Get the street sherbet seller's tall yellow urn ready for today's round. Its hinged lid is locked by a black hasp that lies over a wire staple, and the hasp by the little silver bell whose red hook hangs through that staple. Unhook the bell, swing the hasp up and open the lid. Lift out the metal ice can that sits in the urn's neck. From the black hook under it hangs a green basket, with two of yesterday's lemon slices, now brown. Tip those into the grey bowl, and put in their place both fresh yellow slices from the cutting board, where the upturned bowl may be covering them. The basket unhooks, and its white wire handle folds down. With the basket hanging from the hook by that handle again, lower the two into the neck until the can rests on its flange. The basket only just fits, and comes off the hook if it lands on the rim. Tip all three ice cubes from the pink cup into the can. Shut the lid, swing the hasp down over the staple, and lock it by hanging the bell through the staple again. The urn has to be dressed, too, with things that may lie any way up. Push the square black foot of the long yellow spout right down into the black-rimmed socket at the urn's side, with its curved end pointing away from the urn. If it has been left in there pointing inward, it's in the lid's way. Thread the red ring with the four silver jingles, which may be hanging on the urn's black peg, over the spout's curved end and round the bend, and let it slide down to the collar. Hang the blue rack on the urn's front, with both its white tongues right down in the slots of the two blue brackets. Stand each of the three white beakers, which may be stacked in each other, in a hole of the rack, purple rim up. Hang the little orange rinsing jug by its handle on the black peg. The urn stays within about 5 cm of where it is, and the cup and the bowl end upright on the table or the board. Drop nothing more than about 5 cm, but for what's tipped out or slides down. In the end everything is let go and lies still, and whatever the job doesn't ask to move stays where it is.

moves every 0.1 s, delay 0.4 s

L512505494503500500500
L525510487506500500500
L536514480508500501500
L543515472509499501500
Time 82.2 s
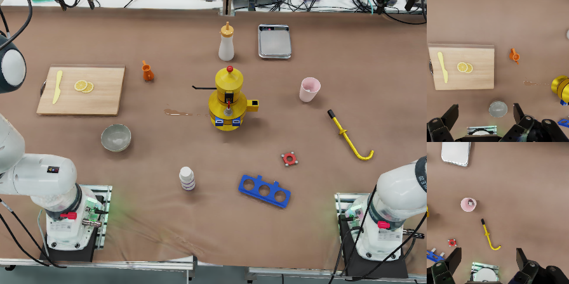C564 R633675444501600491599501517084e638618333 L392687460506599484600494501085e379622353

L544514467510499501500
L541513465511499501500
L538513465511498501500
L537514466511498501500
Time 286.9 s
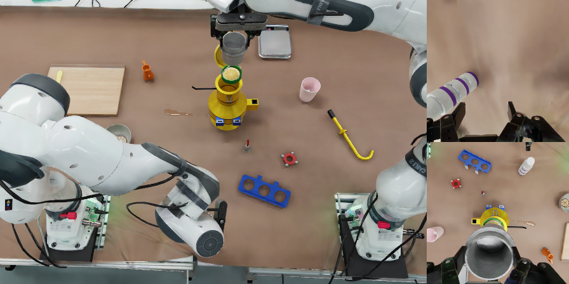C564 R514679417499600498400498494071e616630357 L475768322476584549485546413068e414626319

R497511512505504500490
R498513512505504500490
R498515511505504500490
R499513511505504499490
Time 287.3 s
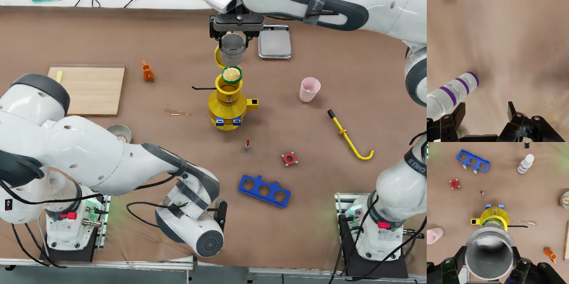C564 R513682418499600497400499496071e615632359 L475768322476584549485546413068e414626319

R500510511505504499490
R501507512505504500490
R500506512505504500490
R500506512505504500490
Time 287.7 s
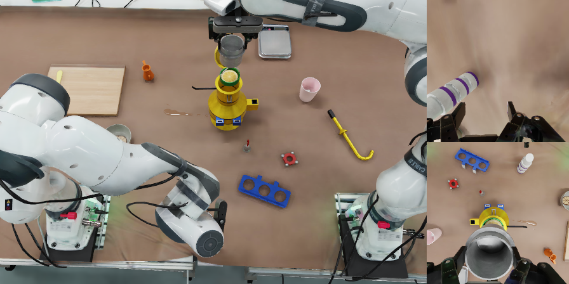C564 R512684418499600496400499496071e615632359 L475768322476584549485546413068e414626319

R501506512505504500490
R501506512505504500490
R501506512505504500490
R501505512505504500490
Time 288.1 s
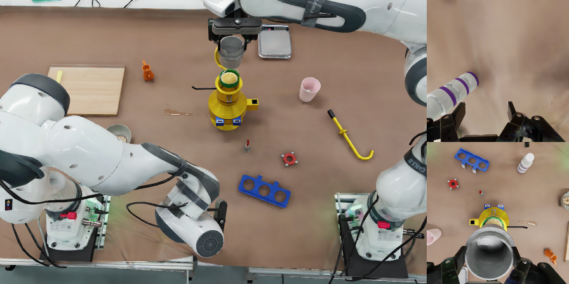C564 R512684418499600496400499496071e615632359 L475768322476584549485546413068e414626319

R501505512505504499490
R502505510504503499490
R502504509504503499490
R501503508504503499490
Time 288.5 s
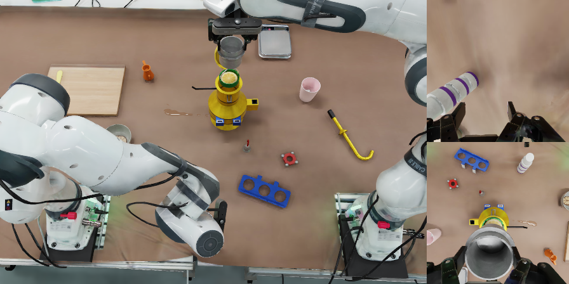C564 R512685418499600497400498497071e615632360 L475768322476584549485546413068e414626319

R501503508504503500490
R501503507504502500490
R501503507504502500490
R502503507503502499490
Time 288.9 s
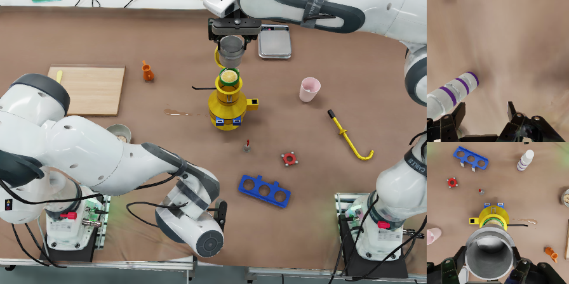C564 R512685419499600498400499498071e615632360 L475768322476584549485546413068e414626319

R502502507503502499490
R503502507503502499490
R503502507503502499490
R503502507503502499490
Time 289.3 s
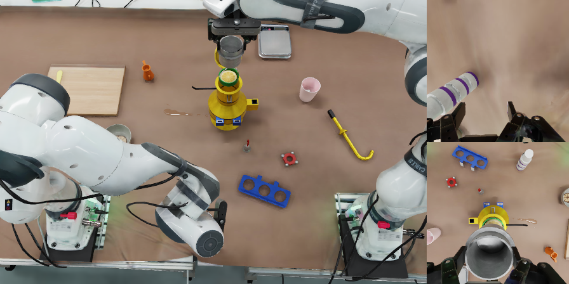C564 R512685419498600498400498498071e615632360 L475768322476584549485546413068e414626319

R503502507503502499490
R503502507503502499490
R502502506503502499490
R501501504
R500501502
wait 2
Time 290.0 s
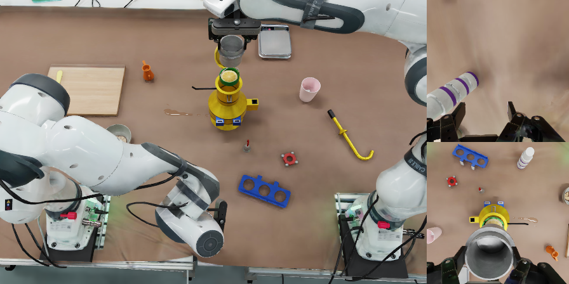C564 R512686420499600499400499499071e615632360 L475768322476584549485546413068e414626319

hold
hold
hold
hold
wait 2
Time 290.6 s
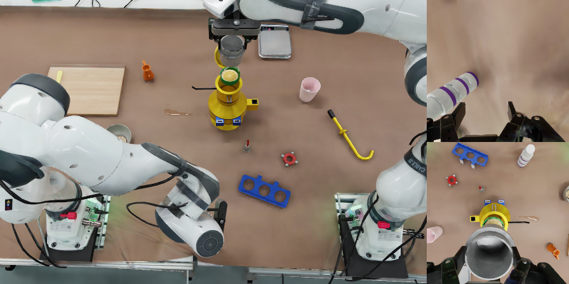C564 R513686421500600500400500499071e615632360 L475768322476584549485546413068e414626319

hold
R501502500
R501505500
R501508500
R501510499
R502508500
R502507500
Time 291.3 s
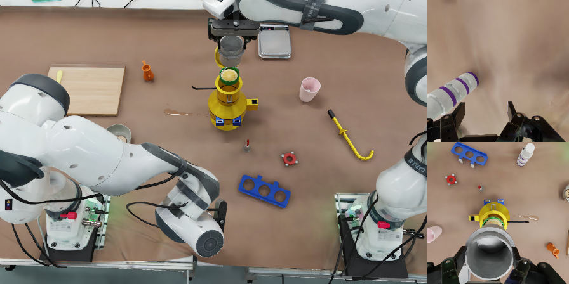C564 R512686421499600500400499500070e615632360 L475768322476584549485546413068e414626319

R503507500
R502505500
R503503500
R503501500
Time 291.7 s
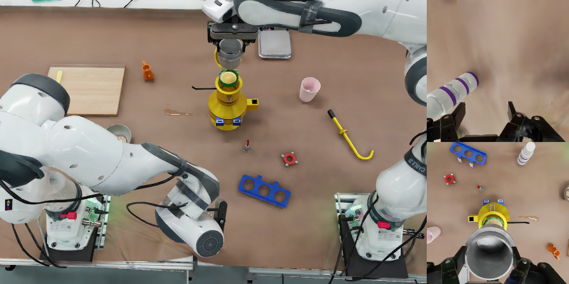C564 R512689421499600500400499500070e615632360 L475768322476584549485546413068e414626319

R503499500
R503498500
R502498499
R502498499
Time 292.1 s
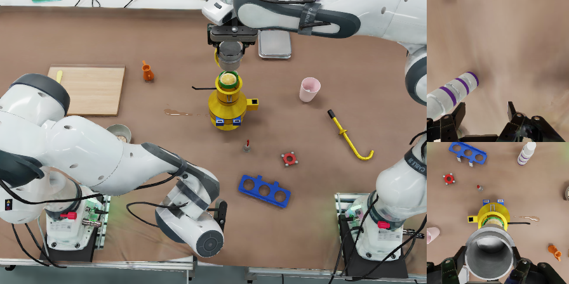C564 R512691421499600500400499500070e616632360 L475768322476584549485546413068e414626319

R502499499
hold
hold
hold
hold
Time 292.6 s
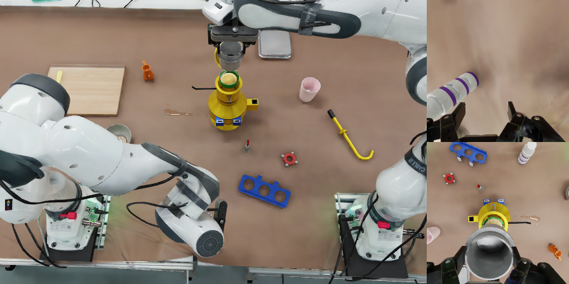C564 R512691421500600501400500500070e616632360 L475768322476584549485546413068e414626319

hold
R499499498
R499499498
R499499498
R499499498
R499500498
R499500498
R499500498
R499500498
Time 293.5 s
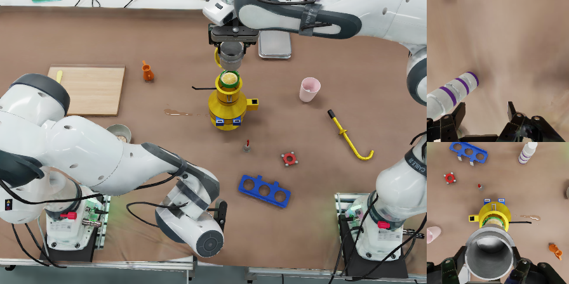C564 R512691421500600501400500500070e616632359 L475768322476584549485546413068e414626319

R499500498
hold
R499500498
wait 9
R500504501
R500508501
R500512501
R500514501
R501515502
R501515502
R501516502
